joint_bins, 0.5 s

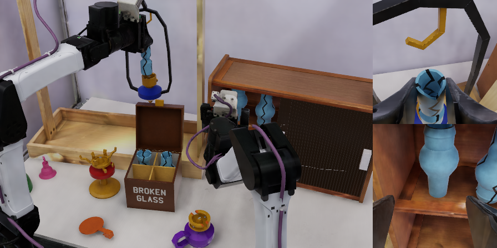R joints 34 104 49 69 31 -8, 459 -99 236, 98 6 20, 6 -100 0, 74. L joints -20 95 99 -9 -10 0, 501 162 414, 98 -16 -9, -16 -99 -1, 27. Camera -545 -301 884, 79 26 -55, 31 -95 0

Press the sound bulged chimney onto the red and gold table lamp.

128 128 128 128 128 128 221 111 89 82 136 127 128 41
